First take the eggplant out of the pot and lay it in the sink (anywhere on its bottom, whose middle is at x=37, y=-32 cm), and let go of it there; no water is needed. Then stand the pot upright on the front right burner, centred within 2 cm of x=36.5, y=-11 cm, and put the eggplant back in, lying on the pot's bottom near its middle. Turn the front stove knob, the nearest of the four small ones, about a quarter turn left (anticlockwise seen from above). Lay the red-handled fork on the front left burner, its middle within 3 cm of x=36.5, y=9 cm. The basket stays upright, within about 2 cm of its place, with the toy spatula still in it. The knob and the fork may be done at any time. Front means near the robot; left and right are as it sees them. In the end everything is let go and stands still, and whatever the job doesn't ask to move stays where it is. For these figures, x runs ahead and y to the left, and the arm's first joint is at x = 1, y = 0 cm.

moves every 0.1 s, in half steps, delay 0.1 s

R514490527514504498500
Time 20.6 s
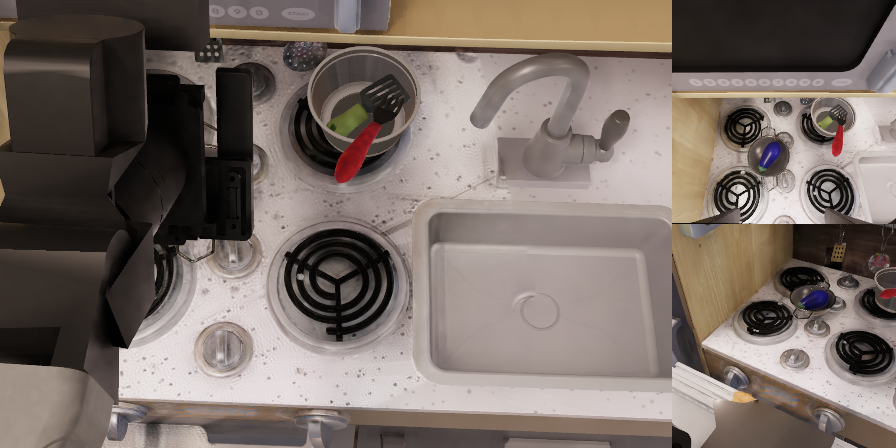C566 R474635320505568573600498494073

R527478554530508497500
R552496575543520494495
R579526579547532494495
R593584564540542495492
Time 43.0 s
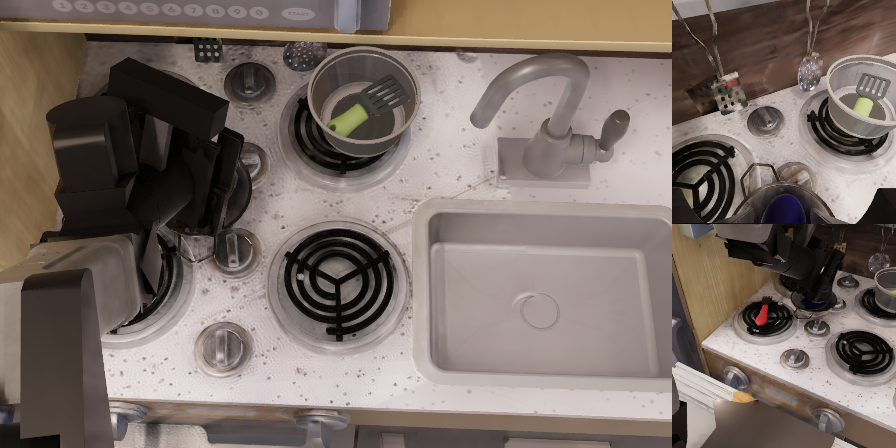C566 R471690350535555576590502457049

R498516490492500498500
R497510492494500499500
R499510493
R498510490494498499500
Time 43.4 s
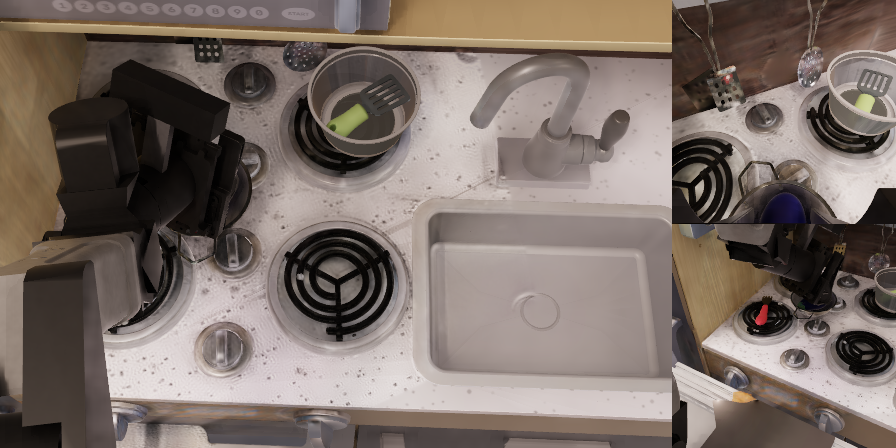C566 R471691350536555575590501456049

R498512490494498499500
R498512490494498499500
R498512490494498499500
R498510490
R499506493
R498504495
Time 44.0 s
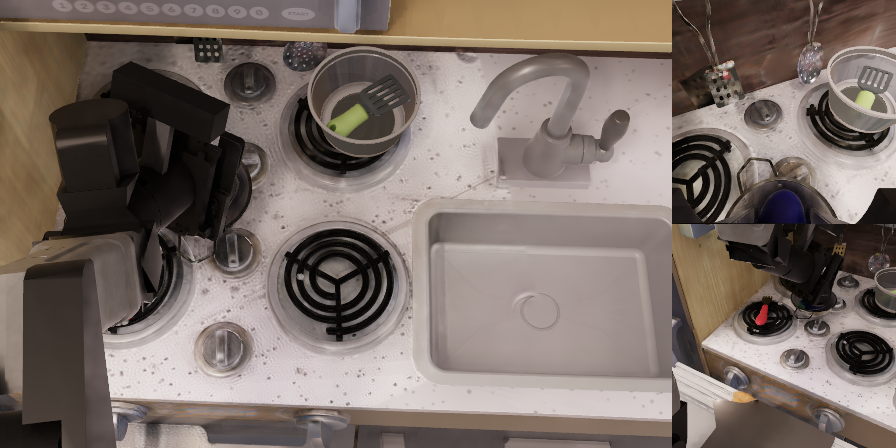C566 R471692350536556574590501456049

R499502497
hold
hold
R498500499500500500460
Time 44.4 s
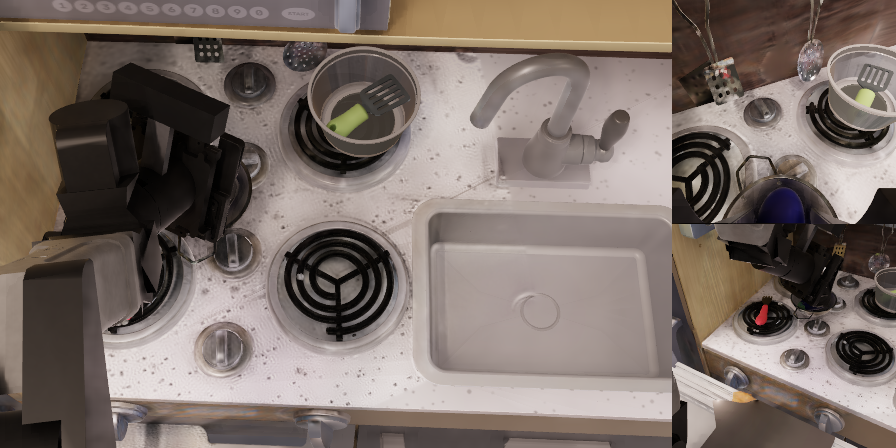C566 R471693349536557574590500456049

R498500499500500500460
R498500499500500500464
R500500500500500500467
R500500500500500500467
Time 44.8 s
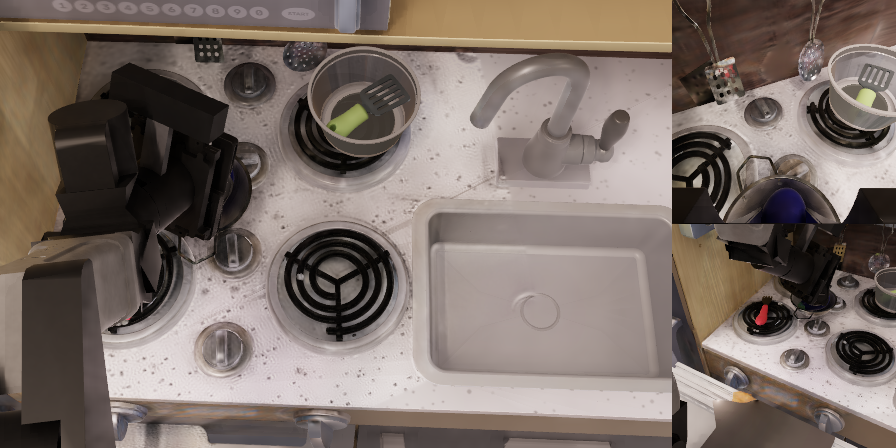C566 R471693349536557574590500457033

R500500500500500500467
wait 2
R499480506508500502490
R498458513516500504490
R487428509522488504490
R478396505531478504490
R523376503535470502490
R572372507538466499490
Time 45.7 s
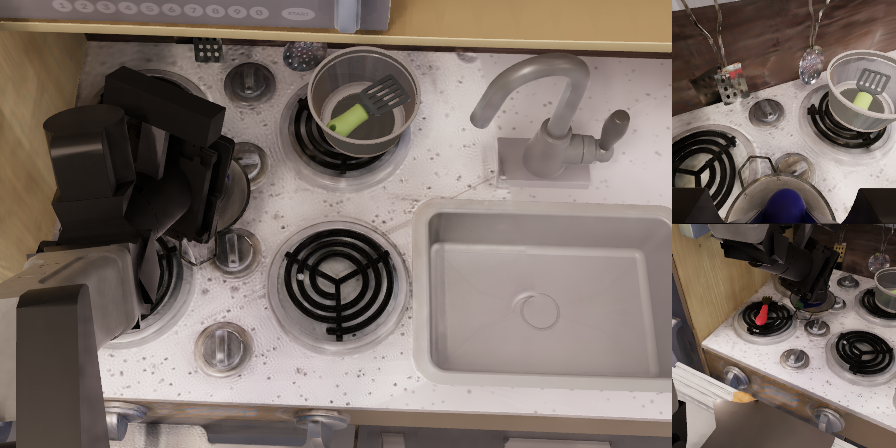C566 R470688347531555578592502461033

R630410495530468493490
R658450478521468488490
R648488462512462484490
R635506457508456484490
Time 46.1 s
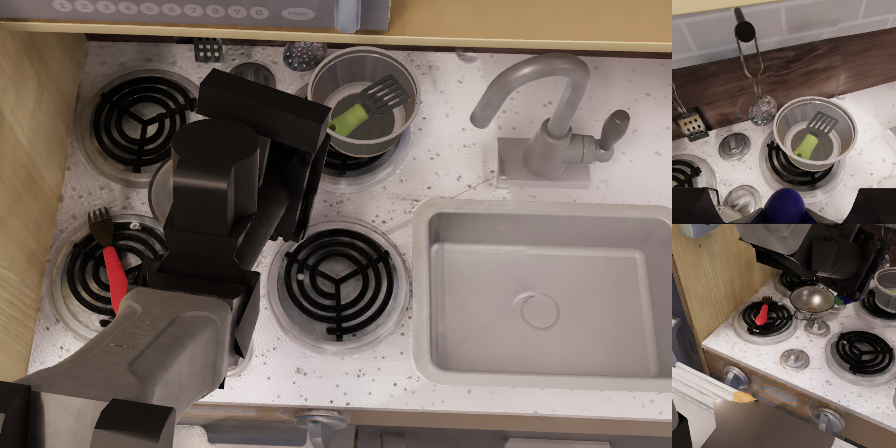C566 R493679344526547584595506468033

R630512457506454483490
R633524456506454483490
R638530459504458482490
R647518468509462482490
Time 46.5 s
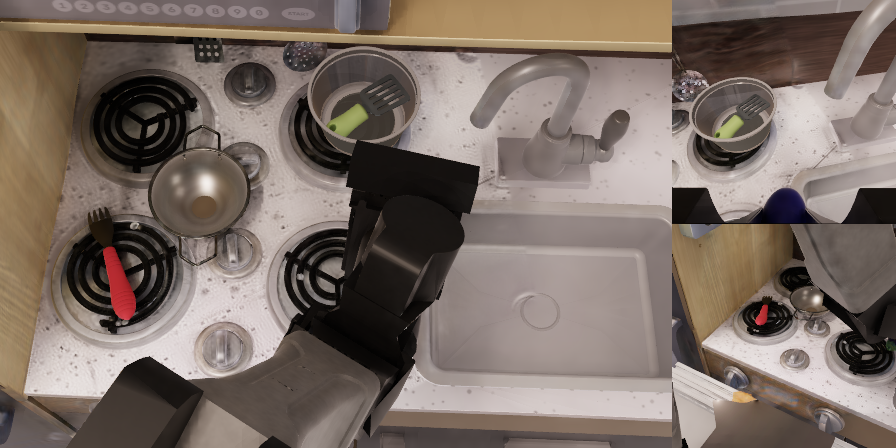C566 R519686333517549585598502479033

R652510486512468479490
R653516493513474478490
R606542512508476484490
R564562525504478488490
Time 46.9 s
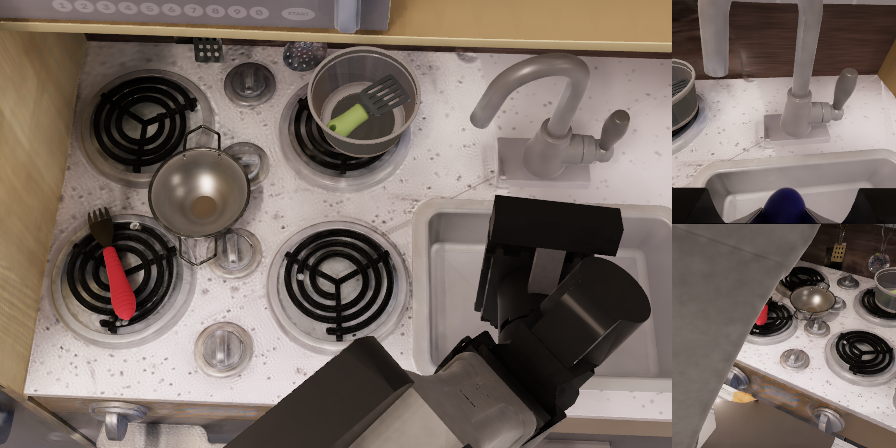C566 R546691328514545588599496487033

R521566526500482496490
R499560524500484500490
R497544519499490502490
R503532517502492501490
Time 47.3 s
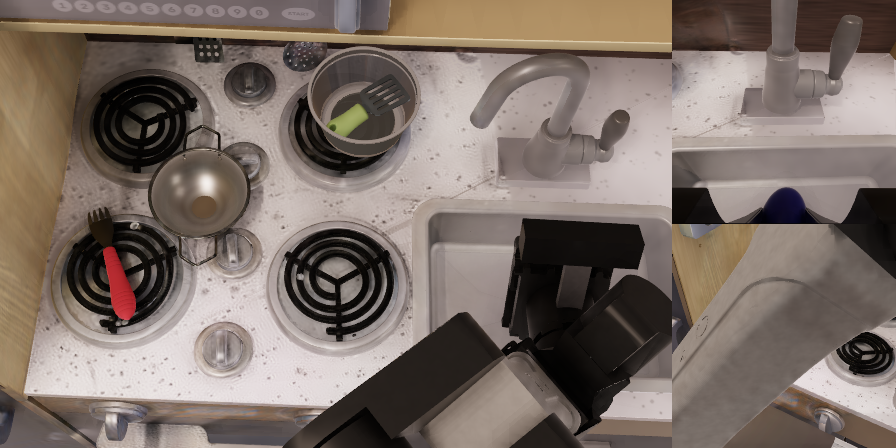C566 R550705330507548587600497493033

R506522514503494499490
R505518509
R505508507
R509496509504496496490
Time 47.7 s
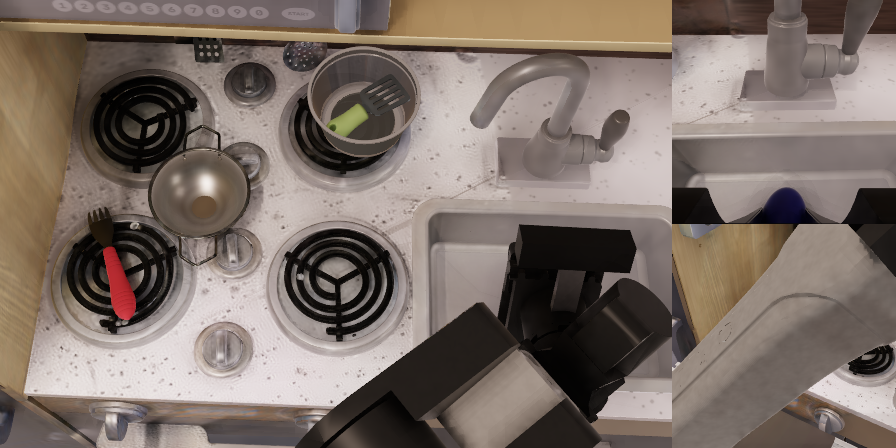C566 R550710331505549587600500495033

R509496509504496496490
R509496509503498495490
R508498506
R508498506
